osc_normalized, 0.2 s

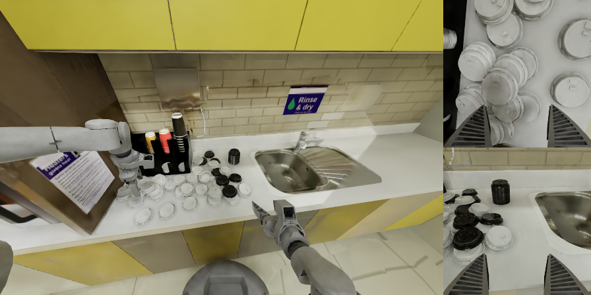R 377 -166 107, 85 4 -53, 5 -100 0, 88. L 470 441 113, 11 18 -98, -94 -31 -16, 91. Base. Camera 58 25 647, 81 0 -58, 0 -100 0

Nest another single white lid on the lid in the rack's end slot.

[0.000, 0.000, 0.000, 0.000, 0.000, 0.000, -0.48, -0.299, -0.115, -0.148, -0.003, 0.020, 0.096, -0.56, 0.000, 0.000, 0.000]
